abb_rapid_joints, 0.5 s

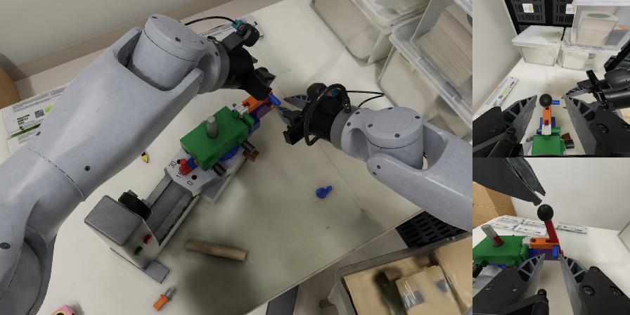R joints -107 -33 88 -117 58 26 -11, 471 -267 162, 85 21 -49, 24 -97 0, 24. L joints 3 -86 6 -62 -75 33 -21, 506 -233 241, 19 -72 -66, -97 -24 -2, 47. Camera 117 23 809, 41 -21 -89, -47 -89 0
T_ROB_R: MoveAbsJ [-106.6,-33.4,87.8,-117.1,57.8,26.2,-10.5], vmax, fine, tool0;
T_ROB_R: g_MoveTo 24.4;
T_ROB_L: MoveAbsJ [2.8,-86.1,5.6,-62.3,-75.1,32.5,-21.4], vmax, fine, tool0;
T_ROB_L: g_MoveTo 46.5;

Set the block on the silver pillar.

T_ROB_R: g_MoveTo 26.1;
T_ROB_L: MoveAbsJ [6.0,-65.9,4.5,-92.4,-74.2,28.9,-5.5], vmax, fine, tool0;
T_ROB_L: g_MoveTo 54.0;
